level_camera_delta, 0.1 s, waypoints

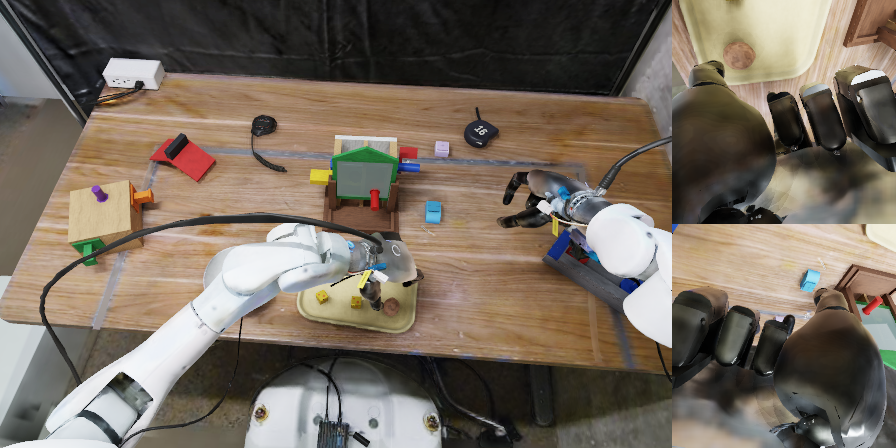R 302 696 444, -47 86 20, -45 -4 -89, 34, tips 3 -135 244, 3 -178 244, 13 -139 144, 30 -147 140, 45 -146 122. L 102 812 341, 1 100 1, 75 -1 67, 55, tips -45 127 241, -46 192 241, -17 145 149, 0 151 138, 18 158 128. Camera 900, 0 86 52, 100 0 0

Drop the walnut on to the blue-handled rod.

R505497492502494491502t500500500i500500500l500500500 L504520498499501501503t500501500i500500500l500500500
